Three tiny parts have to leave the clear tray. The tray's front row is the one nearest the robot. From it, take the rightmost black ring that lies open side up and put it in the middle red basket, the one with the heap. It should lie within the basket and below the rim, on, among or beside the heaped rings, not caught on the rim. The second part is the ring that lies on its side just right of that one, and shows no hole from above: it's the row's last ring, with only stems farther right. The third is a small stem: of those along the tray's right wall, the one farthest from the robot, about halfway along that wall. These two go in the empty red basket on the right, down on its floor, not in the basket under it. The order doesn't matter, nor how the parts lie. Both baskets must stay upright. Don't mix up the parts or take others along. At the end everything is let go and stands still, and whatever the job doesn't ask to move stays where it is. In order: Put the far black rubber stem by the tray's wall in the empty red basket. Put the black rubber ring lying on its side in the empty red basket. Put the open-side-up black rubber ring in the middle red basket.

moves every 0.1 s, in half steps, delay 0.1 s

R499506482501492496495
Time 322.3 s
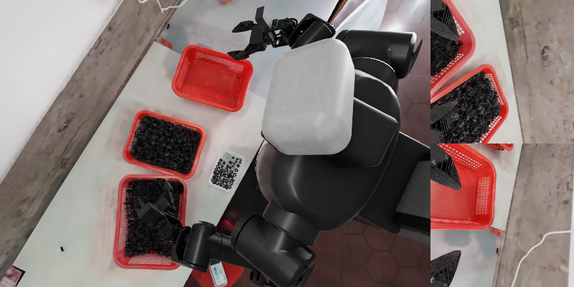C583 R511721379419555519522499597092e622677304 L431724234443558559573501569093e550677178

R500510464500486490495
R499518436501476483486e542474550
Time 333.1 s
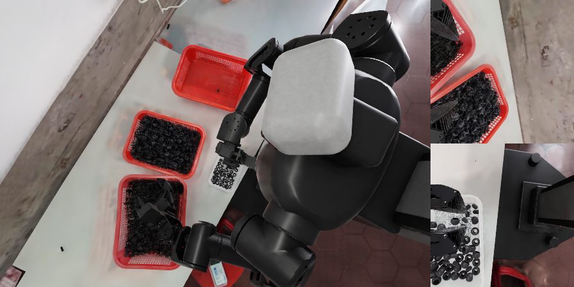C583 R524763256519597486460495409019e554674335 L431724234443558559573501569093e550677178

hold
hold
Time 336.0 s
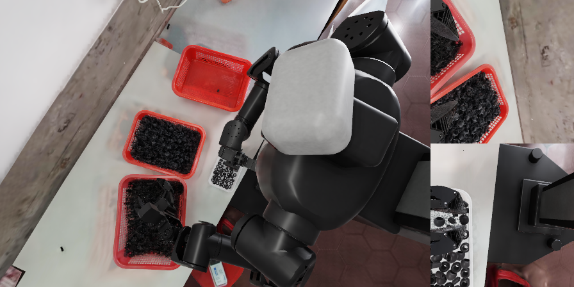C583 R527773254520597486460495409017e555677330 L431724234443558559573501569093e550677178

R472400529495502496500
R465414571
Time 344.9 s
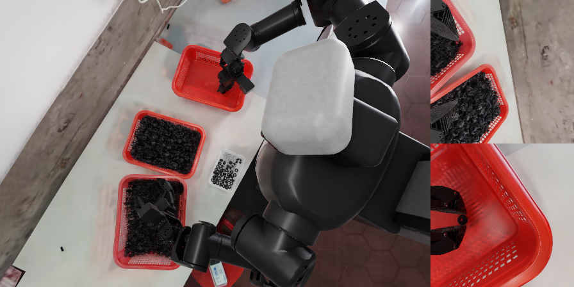C583 R512771344493599486422486440018e581656368 L431724234443558559573501569093e550677178

R498500499500502500508
hold
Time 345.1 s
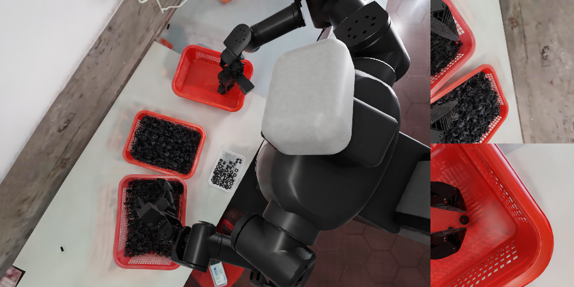C583 R512772344493599486421486440025e582657368 L431724234443558559573501569093e550677178

hold
hold
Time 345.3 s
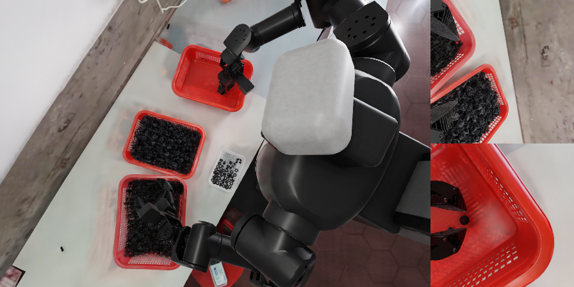C583 R511772344493599486421486440026e582656368 L431724234443558559573501569093e550677178

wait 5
R500474500499496502500
R500446500
R496408495497492500500
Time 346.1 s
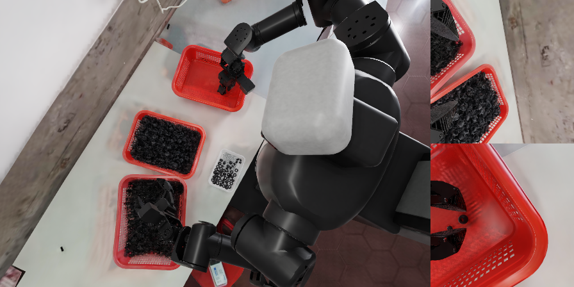C583 R512768343493599485422485439026e583655369 L431724234443558559573501569093e550677178

R495382484497486500500
R496390446496482499500
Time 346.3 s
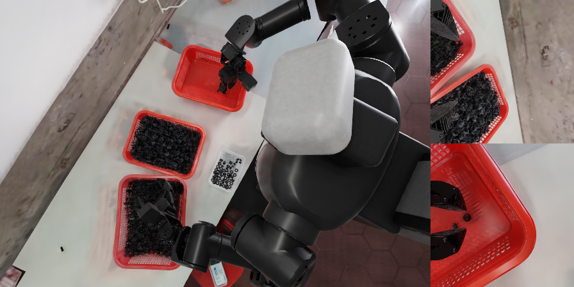C583 R513759342495599484424485437026e585651371 L431724234443558559573501569093e550677178

R503410408494478498500
R510452376491476498495
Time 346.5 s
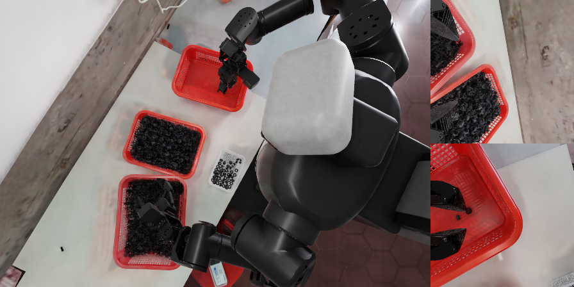C583 R513748336497598482428485432026e586649373 L431724234443558559573501569093e550677178

R510484366490478497495
R520508356492478494494e473560459
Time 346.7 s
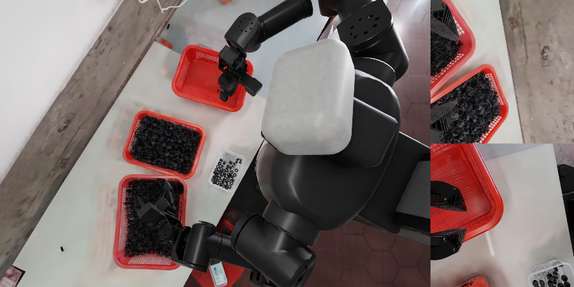C583 R514744324499598479433484427025e584651372 L431724234443558559573501569093e550677178

R522516358494480495495e472566451
R520520353491480498500
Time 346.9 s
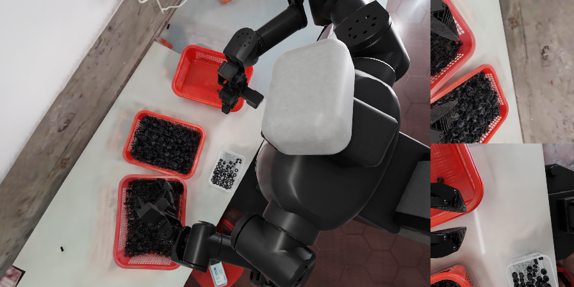C583 R516745310503597477439484423021e581657368 L431724234443558559573501569093e550677178

R521526359493480499500
R522530360493480499500
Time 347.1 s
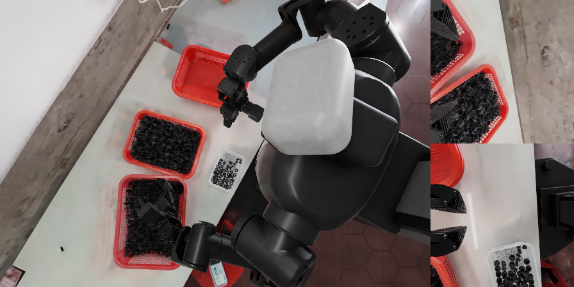C583 R517747295504597475444482419020e577663362 L431724234443558559573501569093e550677178

R524532362494478498500
R523534366496480499500
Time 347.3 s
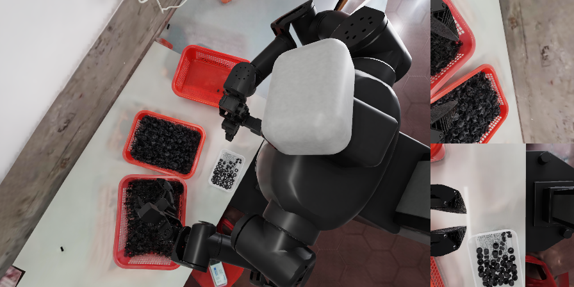C583 R519750281506596473450480416019e573668356 L431724234443558559573501569093e550677178

R522536368496480499500
R520542392497484500500
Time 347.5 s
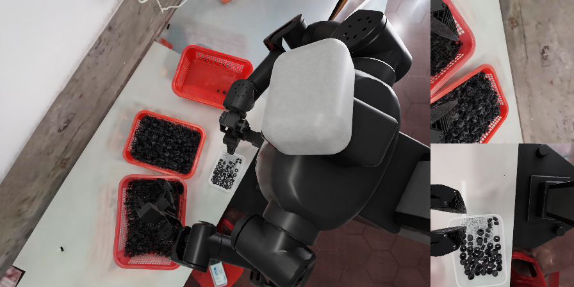C583 R520753267508596472456478413019e569673348 L431724234443558559573501569093e550677178

R515548415498488503500e486532433
R514546453500494503500e498522453
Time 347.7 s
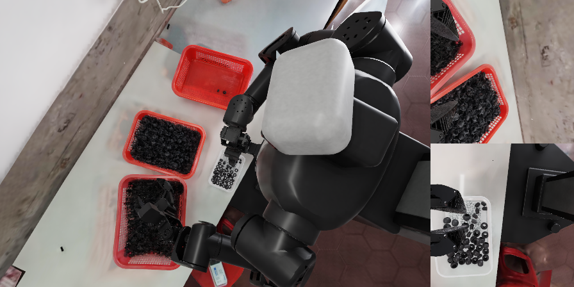C583 R522757257508595471461477411019e566676341 L431724234443558559573501569093e550677178

R512540471
R505524491
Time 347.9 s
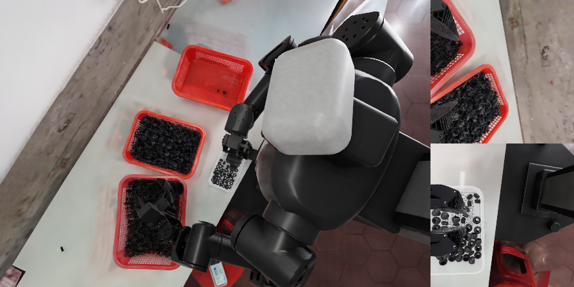C583 R523762253508595471462476410019e566678337 L431724234443558559573501569093e550677178

R505508496
hold
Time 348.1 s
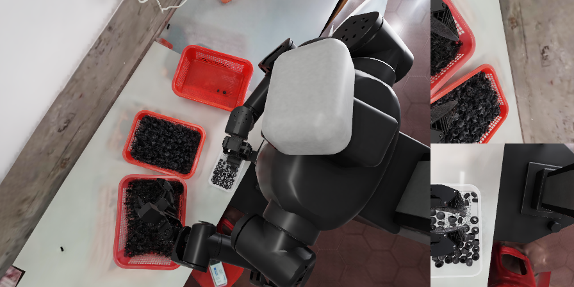C583 R523763252508596472462477410019e566679336 L431724234443558559573501569093e550677178

hold
R501518496
R503534490
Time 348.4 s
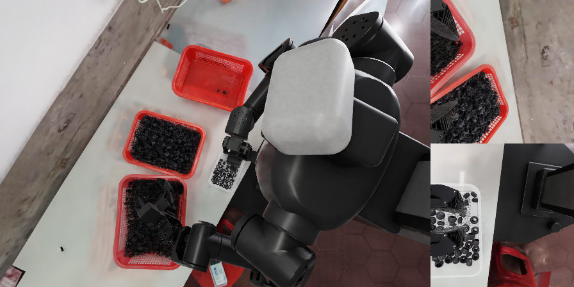C583 R523764252508596471462477410019e566679336 L431724234443558559573501569093e550677178

R505542486
R507544485
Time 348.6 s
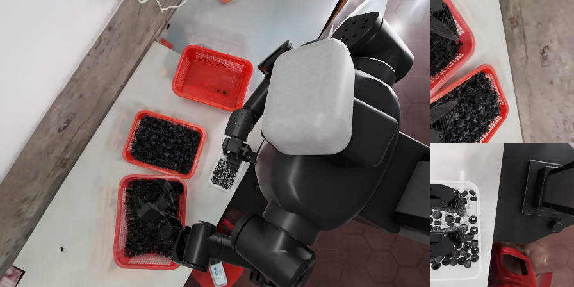C583 R523768250508596471462476410019e565679334 L431724234443558559573501569093e550677178

R506538489
R508530493
